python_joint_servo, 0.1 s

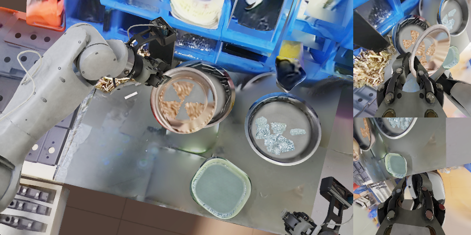R joints -101 -51 90 -141 -43 54 78, 292 -211 155, 40 24 -88, -31 -87 -38, 29. L joints 32 -58 -44 -70 19 -18 -63, 552 146 166, 27 -54 -80, -64 -72 27, 6. Camera 191 26 1021, 30 7 -95, 24 -97 0
right.servo_j([-1.771, -0.897, 1.568, -2.467, -0.756, 0.946, 1.370])
right.gripper.move(0.029)
left.servo_j([0.560, -1.010, -0.761, -1.218, 0.337, -0.321, -1.107])
left.gripper.move(0.006)

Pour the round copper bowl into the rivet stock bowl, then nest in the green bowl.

right.gripper.move(0.030)
left.servo_j([0.527, -1.049, -0.742, -1.187, 0.424, -0.347, -1.027])
left.gripper.move(0.000)
